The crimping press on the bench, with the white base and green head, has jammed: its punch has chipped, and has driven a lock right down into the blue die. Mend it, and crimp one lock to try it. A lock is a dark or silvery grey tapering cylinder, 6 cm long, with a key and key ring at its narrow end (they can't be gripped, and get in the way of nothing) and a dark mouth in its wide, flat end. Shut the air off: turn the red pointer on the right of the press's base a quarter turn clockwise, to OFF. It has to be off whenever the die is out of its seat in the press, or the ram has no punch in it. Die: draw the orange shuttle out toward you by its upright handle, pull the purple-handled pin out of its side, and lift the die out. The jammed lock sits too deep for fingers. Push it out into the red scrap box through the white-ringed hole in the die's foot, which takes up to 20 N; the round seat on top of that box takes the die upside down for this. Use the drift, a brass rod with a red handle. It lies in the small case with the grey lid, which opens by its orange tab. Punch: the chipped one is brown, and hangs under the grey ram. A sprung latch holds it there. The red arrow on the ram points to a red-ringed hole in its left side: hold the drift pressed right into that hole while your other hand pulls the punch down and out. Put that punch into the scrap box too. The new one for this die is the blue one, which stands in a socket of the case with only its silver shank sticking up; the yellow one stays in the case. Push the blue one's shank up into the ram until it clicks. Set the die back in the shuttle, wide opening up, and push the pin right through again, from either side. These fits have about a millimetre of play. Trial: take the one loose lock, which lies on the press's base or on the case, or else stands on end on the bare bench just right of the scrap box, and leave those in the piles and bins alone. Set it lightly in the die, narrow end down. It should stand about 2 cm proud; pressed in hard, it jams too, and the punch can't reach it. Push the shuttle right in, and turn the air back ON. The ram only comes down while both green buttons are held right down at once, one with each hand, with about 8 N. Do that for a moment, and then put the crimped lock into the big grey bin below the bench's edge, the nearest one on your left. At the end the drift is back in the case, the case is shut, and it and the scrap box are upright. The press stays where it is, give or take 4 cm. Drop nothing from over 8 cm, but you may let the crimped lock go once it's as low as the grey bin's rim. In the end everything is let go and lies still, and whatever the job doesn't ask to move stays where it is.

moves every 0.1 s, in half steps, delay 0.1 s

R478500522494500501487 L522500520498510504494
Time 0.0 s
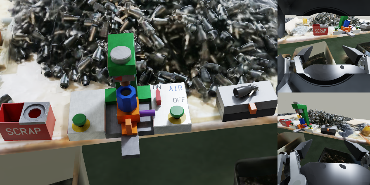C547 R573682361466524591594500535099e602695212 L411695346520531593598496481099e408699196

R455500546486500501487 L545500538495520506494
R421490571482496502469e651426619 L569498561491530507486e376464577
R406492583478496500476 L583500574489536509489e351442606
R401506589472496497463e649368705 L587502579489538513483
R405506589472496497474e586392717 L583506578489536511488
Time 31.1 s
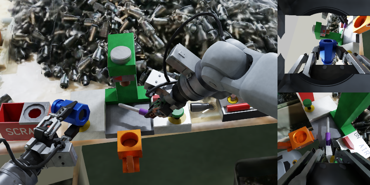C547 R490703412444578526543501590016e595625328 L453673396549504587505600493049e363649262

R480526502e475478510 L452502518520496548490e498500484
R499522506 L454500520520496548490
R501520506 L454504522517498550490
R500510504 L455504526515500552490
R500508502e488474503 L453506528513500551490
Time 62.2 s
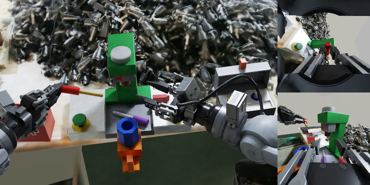C547 R490676413415499553553502585049e615650311 L444666407544521587517403515017e365655266

R502504500 L490524561487484473490
L509524557491490485490
L518514540495494491490e532556539
L511510527497496494490e530556525
L503506512
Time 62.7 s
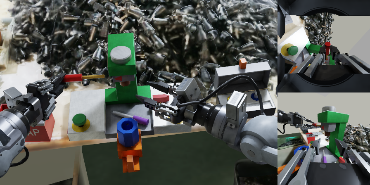C547 R490677413415499553553501585049e615650311 L446670418539522589501403524017e371666275

L497502506
hold
hold
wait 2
R478498516 L508498501
R455496532 L514498501
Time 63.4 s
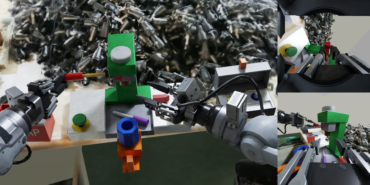C547 R489677414415500553553501585049e614651313 L446671419539522589500403524017e373670276

R447492533 L518498502e519532510
R457490532 L520498502e523542508
R469494527 L512500499
R472494521 L504500498
R485494515e487512507 Le510520499
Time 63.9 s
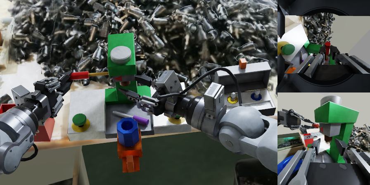C547 R478677420415500553553501585049e606652319 L449670420539522589500403524017e376675278

R493494505e496510500 Le510518499
hold
hold
hold
hold
R498498500498500500460 L504498498500502502490
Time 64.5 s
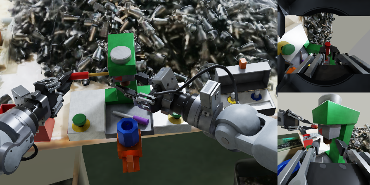C547 R478676421415499553553501585049e605653320 L450671420539522589500403524017e378677278

R498498500498500500460 L506498501
R498496500500500502462 L510498501e518526504
R498494500500500502475 L512500501e524536504
R498494500500500502475 L514504499
R498494500500500502475 L514500499
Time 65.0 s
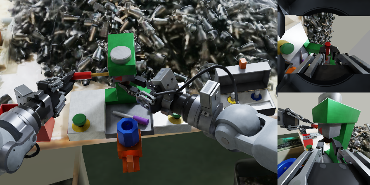C547 R478677421415500553553502585026e605654320 L452671420539523589501403524017e380681279

R498494500 L508498499
R498494500 L506498499e510514501
R498494500 L504498500e510514501
R500496500
hold
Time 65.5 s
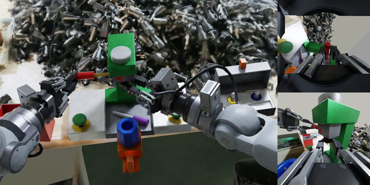C547 R478677421415500553553502585026e605654320 L453671420539523589501403524017e382683279

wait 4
L508500499
L514500499
L518500498
L518500498e522524506
L516500498e520522504
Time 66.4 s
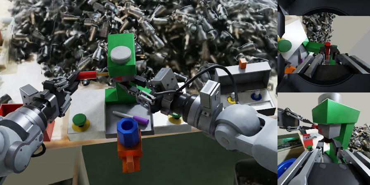C547 R478677421415500553553502585026e605654320 L454670420538523589501403524018e383684280

L512500497
L512500497
L513500495
R500506500 L513500495
R500514500 L512500497
R500528500 L512500497
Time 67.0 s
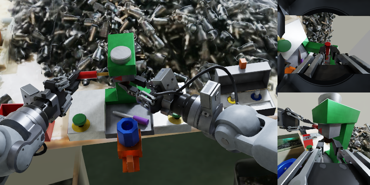C547 R478677421415499553553502585026e605654320 L454671420538523590501403524017e385686280

R500540500 L513500495
R500554500 L513500495e514518499
R500564498497500494490 L512500497e516520500
R502548498497500494490 L512500497
R502526498 L513500495
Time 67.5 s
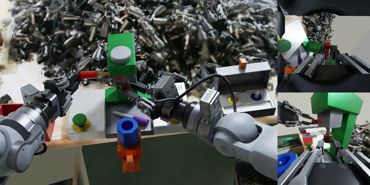C547 R477683421415498553553503585026e603657320 L454671420538523590501403524017e387688281

R500516500e498510498 L513500495
R500516500e498510498 L513500495
R502516500 L513500495
R500516498 L513500495
R500518498 L512500497
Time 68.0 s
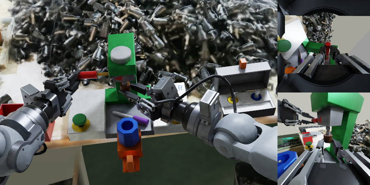C547 R477683421415499553553502585026e603658320 L454671420538523590501403524017e387688280

R500512500 L512500497
R500512500 L512500497
R500512500 L512500497
R500512500 L512500497
R500512498 L512500497
R500510498 L512500497
R500508498 L512500497
R500508498 L512500497
R500508498 L512500497
R500508498 L512500497
R500508498 L512500497
R500506498 L512500497
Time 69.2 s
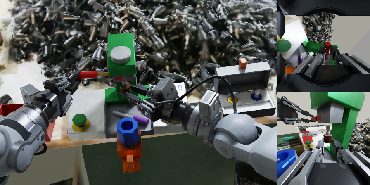C547 R478685421415500553553502585026e603658320 L454671420538523590501403524017e387688280

R500504500 L512500497
L512500497
L512500497
L512500497
R521500492500502500490 L490500495
R542498484 L468500495
R565496472500504502490 L450500497
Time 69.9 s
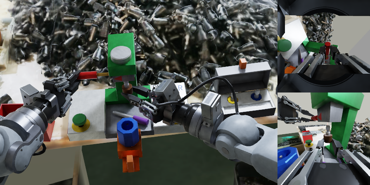C547 R482685420416500554554502584026e607657316 L453670419541522589501403524017e385688279

R572492461 L440500500e494508479
R566490444498504502490 L455494490508506517490e488500479
R553486433498506502490e563498432 L474490477515514532490
R524488414500504502490e553504433 L489484471518518540490
R509484406500504504490 L499480468520518544490
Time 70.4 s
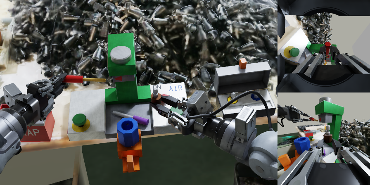C547 R498684407419500559559503581026e621655303 L447668414546522586521403513017e380685274

R497480401498504504490 L503476466520518544490
R497482403498504504490 L503474464520520544490
R494488411498502504490 L507476467520520546490
R495492423498502504490e522502458 L509478469520520546490e481470492
R497492445e515506467 L519480470522520544490e484472496
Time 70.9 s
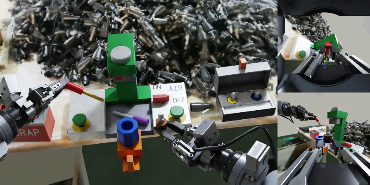C547 R499682386422499562562505578026e629653291 L451663404553527581559421488017e374676271

R498490462500502502490 L523482474522518544490
R500490484 L535488475520520544490
R497494492 L542488476520520544490
L552492481522520544490e490456523
L564492482522522542490e493452531
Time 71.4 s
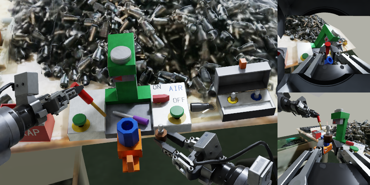C547 R498681381422499563563506578026e631654288 L460661398556533576579451464017e372670274

L566498484520520544490
L572498485522520544490
L566496486518518538490
L553496489515516532490e499438534
L532494497514510523490
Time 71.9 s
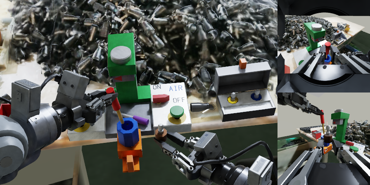C547 R498680381422499563563506578026e631654287 L479661393556542571580493441017e374661284

L520496500510506517490
L506500503503502508490e499476508
L498496504e496484500
L489496509
L489496509
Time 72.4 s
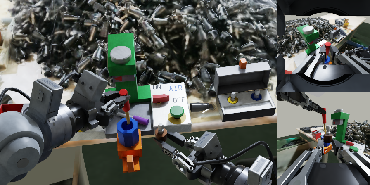C547 R498680381422499563563506578026e631654287 L483661392555544570578501438017e374654287

L489496509
L489496509
L489496509
L489496509
L491496507
L496498504
L498498502
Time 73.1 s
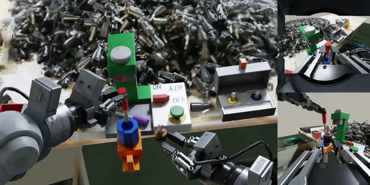C547 R498680381422499563563506578026e631654287 L482660393555544571579501439017e374654287

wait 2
L500516504498498502490
L501530506496498504490
L506544505494498501490
L504550504496498502490e496480500
L502556500e491474493
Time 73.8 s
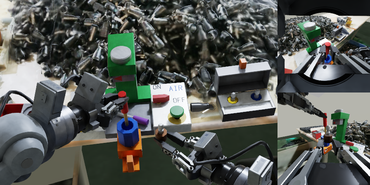C547 R498680381422499563563506578026e631654287 L483668394553546571580501440017e374655288

L498556500
L500552498
L502550496
L500536498e494486497
L500528498e494478499
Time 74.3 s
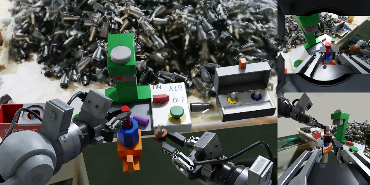C547 R498680381422499563563506578026e631654287 L482680394553547571580501440017e373653286

L498520502
L500524500
L500516500
L498516498e498492500
L498516496e498492500
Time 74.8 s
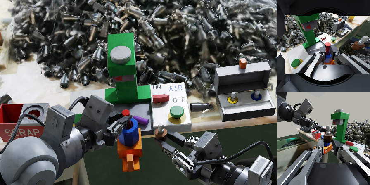C547 R498680381422499563563506578026e631654287 L482681395553545572580502440017e373651286

L498516496
L498516496496500502516
L498516496496500502516
L500514496496500502513
L500504498
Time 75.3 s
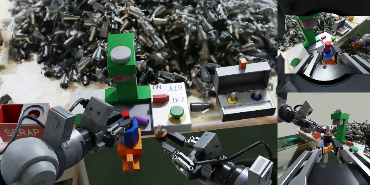C547 R498680381422499563563506578026e631654287 L482683394552547571580501440029e372650286

hold
hold
hold
L488490479
L472476459
L491462445500506502500
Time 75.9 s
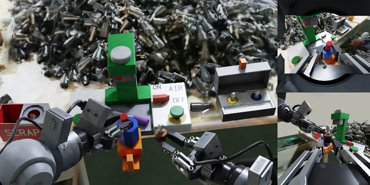C547 R498680381422499563563506578026e631654287 L478681390552548571581501441031e371648284

L520458438496512504500
L548456438493516505500
L556454443493516507500e510454525
L561458456493516507500e515446536
L551464471493516507500
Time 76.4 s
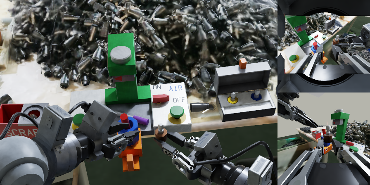C547 R498680381422499563563506578026e631654287 L489670376558555561573500431031e370641283

L536476485493512505500
L522480496496506504500
L512490499e507466509
L504498500e502474500
hold
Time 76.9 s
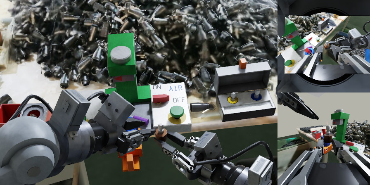C547 R498680381422499563563506578026e631654287 L494667374559558555568500427031e374634289

hold
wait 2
L515514513500500498494
L530530527500500498494
L528536523498502500495
L518524518e514470517
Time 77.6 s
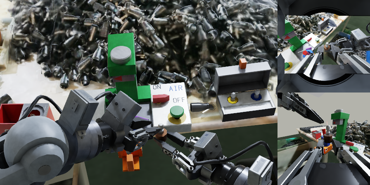C547 R498680381422499563563506578026e631654287 L499671377560558555568499426026e376633292

L514516517e513458513
L515514515
L509510507
L504504502
L500502500500500500475
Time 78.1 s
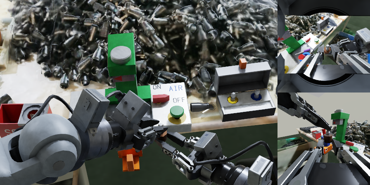C547 R498680381422499563563506578026e631654287 L501673380560558555568499426026e378630296

L500502500500500500475
L500502500500500500485
L500502502500498500490
L500502502500500500490
L498502502500500500490
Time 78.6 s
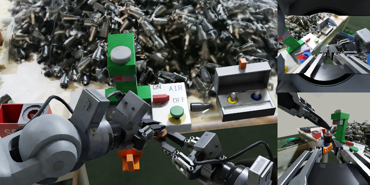C547 R499680381422499563563506578026e631654287 L502673380561558555568499426012e378630296

L498502500
hold
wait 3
R500500500500500500519
R500500500500500500519
R500500500500500500516
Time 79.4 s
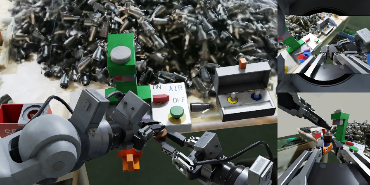C547 R498680381422499563563506578038e631654287 L501674380560558555568499427012e378630295

R500500500500500500505
hold
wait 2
L493472491
L483442484
L447438485504490500490
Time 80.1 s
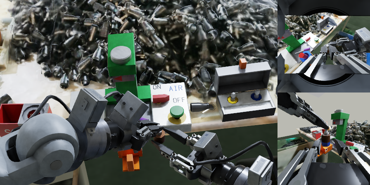C547 R498680381422499563563506578043e631654287 L499669378560559554568498427012e376629291

L415458482504480500490e459472426
L391486480502472500490e452484409
L381498481502470502490
L378512492500472502490
L379512504502472500490
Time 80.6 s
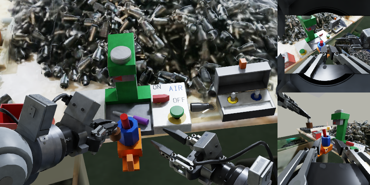C547 R498680381422499563563506578043e631653289 L471665375545558568584499445012e367627273

R483494508494502479500 L379516525502474500490
R466486515486502458500 L384520537500478500490
R449452511488498459491 L383524551500478500490
R445452511488498459492 L382526559500478500490
R447458511486498456489 L385526563500480500490
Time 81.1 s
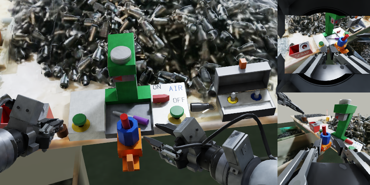C547 R492680385429532563565495576036e627649296 L441670385530557576593500463012e362632260

R447456511488498457493 L383526567500480500490
R469466511496500476500 L381526567500480500490
R485478507 L381526567500480500490
L396522560500484500490
Re502462502 L411520552500486500490
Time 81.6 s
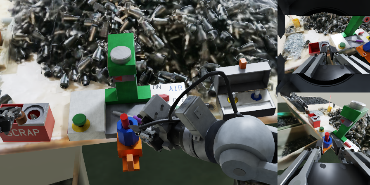C547 R486675386437548560563486577030e618643309 L414677401518558580598501478012e362633260

Re502454502 L436514538500488500490
L455510526500492500490
R502504498 L479504514
L491502505
hold
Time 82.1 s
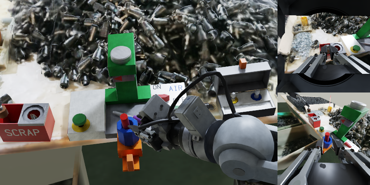C547 R486675386437549560562486577030e619639310 L404679406513558581599501484012e363633264

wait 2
R487518511513498515500 L502508522500502502490
R476536522525496529500 L502518544
R483556514512496517500 L496530538498500502490
R487540513501498506500 L490538521
R482512518 L493540507
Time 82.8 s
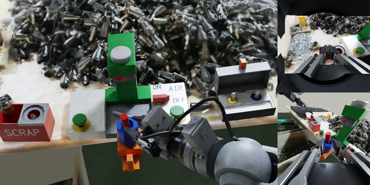C547 R481679390430532564563486576030e619645309 L404684413513558580598502483012e364633269

R480514516 L498540502
R487508509 L500538500
R496504502 L500538500
L498538500
L498538500
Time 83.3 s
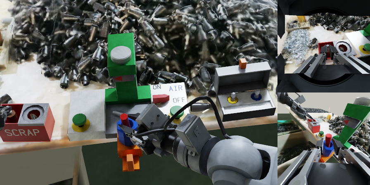C547 R479681392429532564563486577030e616646311 L404694413513558580598502483012e365635270

L498524500
L500508500
R500502500502500500470 L500498502500502500516
R500500500500500500470 L500498502500502500516
R500502500500500500481 L498498502502500502513
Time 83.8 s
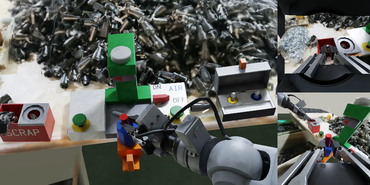C547 R479681392429531564563486576017e616646311 L404697413514559580598502482022e365636271

R500502500500500500483
R500502500500500500483
R500502500500500500483
hold
hold
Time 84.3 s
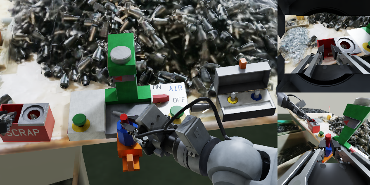C547 R479681392429531564563486576017e616646311 L404697413513558580598503482026e365636270

hold
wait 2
R498482496 L497470488498500498500
R497462494 L494442475
R495438491 L499424472504502498500
R495422493 L509430467506504497500
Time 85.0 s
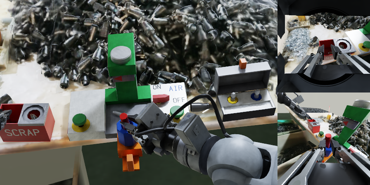C547 R479677392430532564563486576017e617644311 L403688409514558580598502482026e363635265

R494412495 L543454450515518489500
R496406498 L574468439528532485500
R508410499501498494490e502470500 L587492432528536483500
R520420500497496486490e504456496 L591500432528536483500
R548452507493492471490 L595504451528536483507
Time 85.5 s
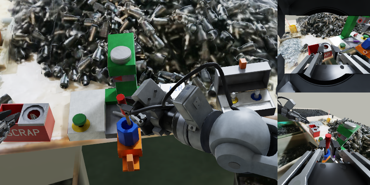C547 R480659390431538561560484578017e617633311 L420679396541535584590497457026e361637253

R575484515490490457490 L600510465528536483507
R590500523489490451490 L607518496526534482513
R588502525489490449490e473296463 L605526520524530484509
R596510529489492447490 L590526529519524488513e518544586
R599518532489492447490 L572526529515518491509e521552572
